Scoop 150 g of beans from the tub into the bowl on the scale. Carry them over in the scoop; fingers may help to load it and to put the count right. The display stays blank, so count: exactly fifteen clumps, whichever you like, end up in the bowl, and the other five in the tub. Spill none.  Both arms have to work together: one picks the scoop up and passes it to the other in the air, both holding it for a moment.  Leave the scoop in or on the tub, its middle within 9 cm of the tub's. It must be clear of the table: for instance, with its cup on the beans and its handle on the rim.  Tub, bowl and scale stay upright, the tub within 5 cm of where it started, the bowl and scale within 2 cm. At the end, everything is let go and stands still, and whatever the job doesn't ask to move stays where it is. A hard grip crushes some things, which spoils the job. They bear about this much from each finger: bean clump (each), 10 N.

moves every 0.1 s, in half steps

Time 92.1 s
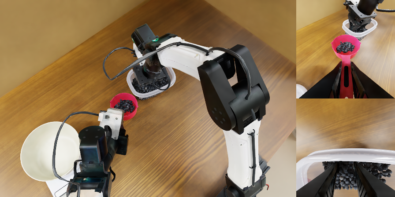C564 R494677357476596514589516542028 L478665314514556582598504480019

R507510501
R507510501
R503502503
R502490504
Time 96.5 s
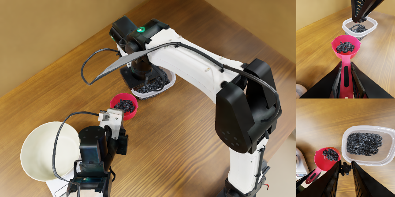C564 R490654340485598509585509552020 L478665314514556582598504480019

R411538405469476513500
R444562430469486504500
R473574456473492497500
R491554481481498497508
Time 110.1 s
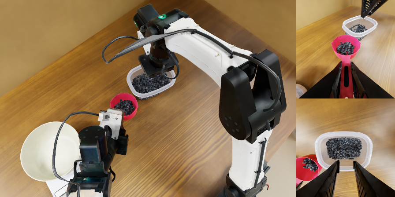C564 R503658354489599513590504544028 L478665314514556582598504480019

R503556559515502487500
R509572552511502483500
R514574529502500483500
R513568509495500485500
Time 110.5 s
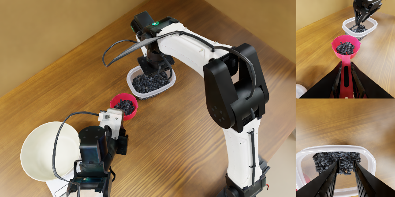C564 R503670361496599516590497543028 L478665314514556582598504480019

R513556498492500488500
R508552497492500490500
R506540497494498492500
R504532498497498494500
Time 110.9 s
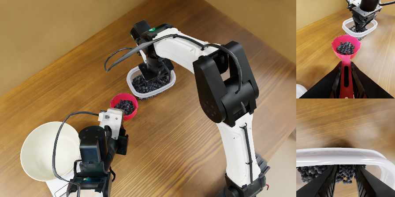C564 R505678360501599510590494544028 L478665314514556582598504480019

R504518498498498496500
R505508494497498497500
R505506494
R504506496
R503506497
R503506497
R503506497
R503506497
R503506497
R503504497
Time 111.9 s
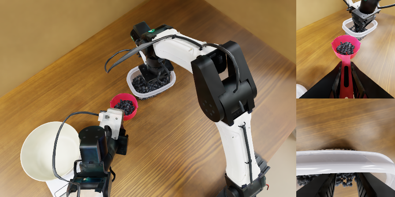C564 R505679360502599510589494545028 L478665314514556582598504480019

R503502497
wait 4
R501502499500502497491
R501502499500502497491
R500502500500500500495
hold
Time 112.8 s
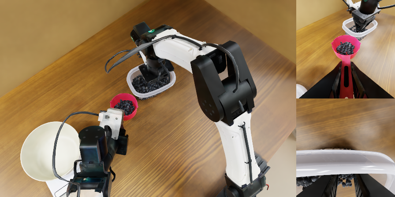C564 R505679360503600510589493545020 L478665314514556582598504480019

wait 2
R497476503504500504500
R493452507510500507500
R486416509516500512500
R479378508523500519500
R459360474518496525500
R446364434507492528500
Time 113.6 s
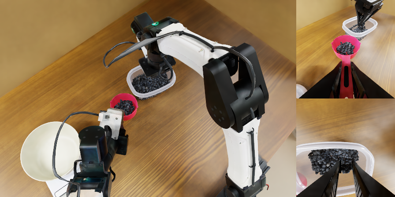C564 R505669360499599516589494544019 L478665314514556582598504480019

R441410416493490523500
R444452416485492519500
R464480445488496513500
R477482468495500512500
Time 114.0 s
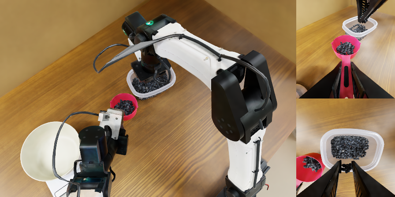C564 R498660349493599510587502549019 L478665314514556582598504480019

R485482481499500510500
R486482482499500510500
R488482481499500510500
R489482482500500508500
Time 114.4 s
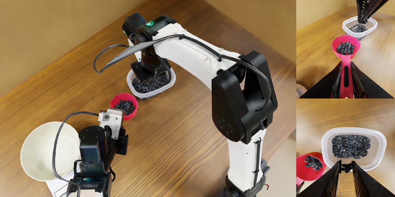C564 R498660348492599509588503548019 L478665314514556582598504480019

R488480486502500507500
R490482493503498506500
R494492497
hold
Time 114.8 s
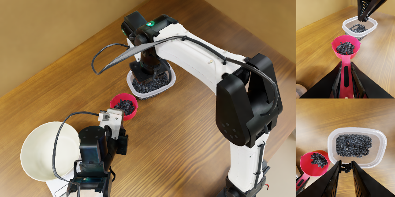C564 R497657347488599510587505549019 L478665314514556582598504480019

hold
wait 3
R488498489497498503500
R474498479496494504500
R442494447491488510500
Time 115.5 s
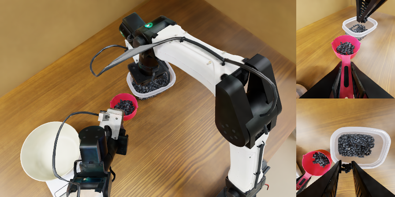C564 R495657346488599509587506550019 L478665314514556582598504480019

R419490423485484516500
R409502406480482516500
R415512403474482514500
R446530434476490505500
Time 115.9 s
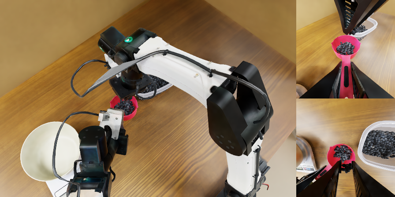C564 R480656330479598499579518559019 L478665314514556582598504480019

R473548464480496498500
R494548489487500494509
R500540497490502493509
R499528499493502496505
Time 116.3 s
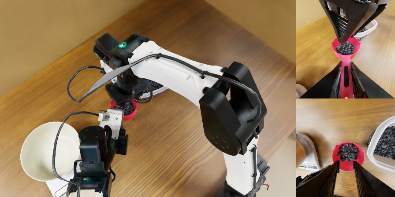C564 R479659328479598494578521559028 L478665314514556582598504480019

R500526500494502495500
R500526500494500495500
R500526500494500495500
R502486504500502503500
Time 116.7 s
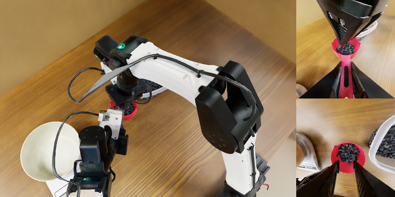C564 R479661327480598492578521559028 L478665314514556582598504480019

R503438506508504512500
R511432518512506511500
R518436527513508509500
R541450553517512505500
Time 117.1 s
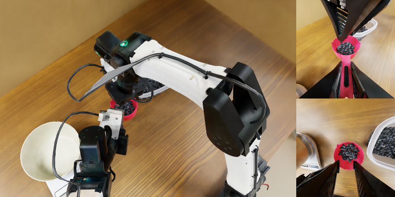C564 R479657328477597495578522558028 L478665314514556582598504480019

R563462579520518499500
R586472595521520492500
R596480599522520488500
R598488595522516485500
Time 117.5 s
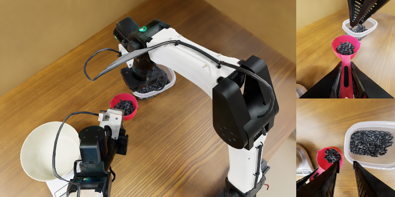C564 R489657339479598501585518550028 L478665314514556582598504480019

R596496588519514482500
R578498569516510485500
R559500554512506487500
R537500534509502490500
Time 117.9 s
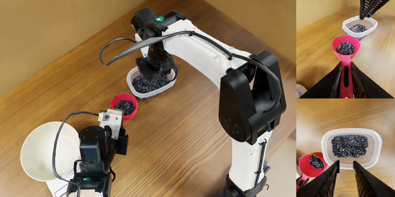C564 R501657350485599508590510543028 L478665314514556582598504480019

R524498522507498493500
R516498518507498493500
R516498518505498494500
R515498516505498494500
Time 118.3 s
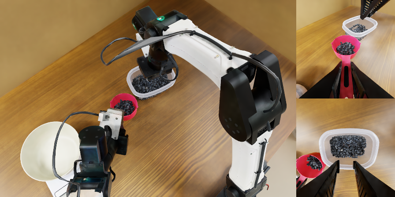C564 R501657351486599509590509544028 L478665314514556582598504480019

R515498516505498494500
R512498514504500496500
R508496512
R503496508
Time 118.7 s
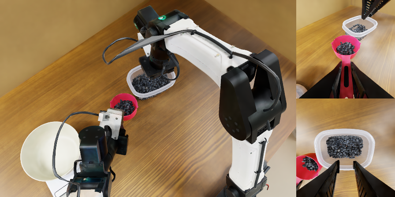C564 R503658352489599510590506544028 L478665314514556582598504480019

R499494507
R497494503
R497496503
hold
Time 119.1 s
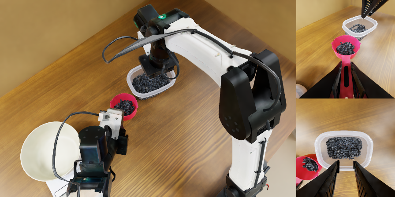C564 R503657353489599511590506544028 L478665314514556582598504480019

hold
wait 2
R465514506499498516500
R431528513497496530500
R417552508490494534500
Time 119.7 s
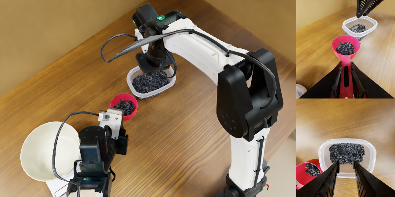C564 R498660357481597514589511545028 L478665314514556582598504480019

R419568494479492532500
R445572480477494519500
R466566475478496509500
R481552477482498505500
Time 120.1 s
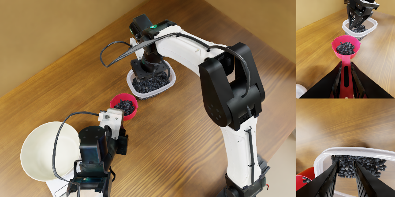C564 R493672356475597503587521545028 L478665314514556582598504480019

R485546478485500502500
R486536482487500502500
R487528485490500502500
R491524481490500502500
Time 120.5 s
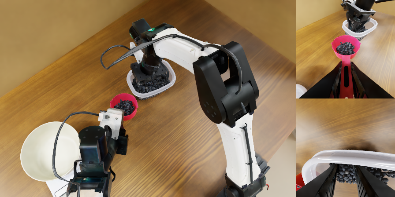C564 R493675355476597500587522545028 L478665314514556582598504480019

R492522476489500501500
R492522476489500501500
R492522476489500501500
R492522476492500500500
R492522476490500502500
R493522478489500501500
R492522476489500501500
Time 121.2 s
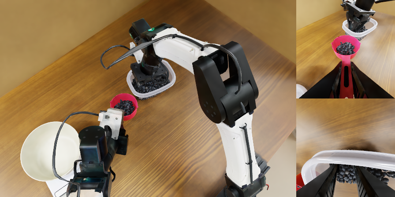C564 R493675355476597499587522545028 L478665314514556582598504480019

R493522478492500500500
R493520480492500500500
R495520479492500500500
R495520479492498500500
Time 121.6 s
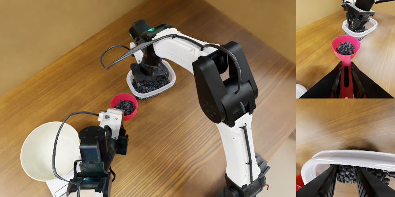C564 R492676355476597499587522543028 L478665314514556582598504480019

R495520479493498499500
R495520479493498499500
R495520479493498499500
R495520479493498499500
R495520479493498499500
R496520480493498499500
R495520479493498499500
R492524488500474500500
R490528493507452501500
R485526489510434504500
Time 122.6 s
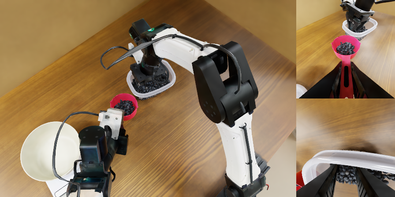C564 R492676355475597499582522552028 L478665314514556582598504480019

R482526487512428505500
R486526477494474503500
R491528468477524501500
R503528464467568494500
